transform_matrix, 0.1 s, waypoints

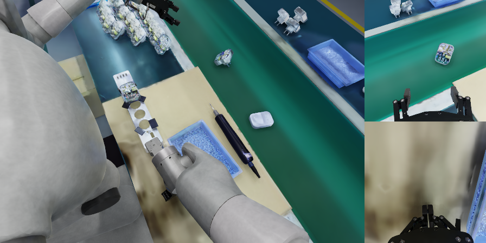R 204 -115 18, -1 0 -100, 99 14 -1, 1. L 466 435 194, 77 -29 -57, -37 -93 -3, 71. Camera 170 -223 701, 21 42 -88, 90 -44 0
right matrix: -0.145 0.989 -0.006 0.204 0.989 0.145 -0.004 -0.115 -0.003 -0.006 -1.000 0.018; gripper: 0.001
left matrix: 0.518 -0.372 0.770 0.466 -0.231 -0.928 -0.293 0.435 0.823 -0.026 -0.567 0.194; gripper: 0.071

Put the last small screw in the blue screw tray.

right matrix: -0.136 0.991 0.002 0.206 0.991 0.136 0.003 -0.116 0.003 0.002 -1.000 0.064; gripper: 0.000
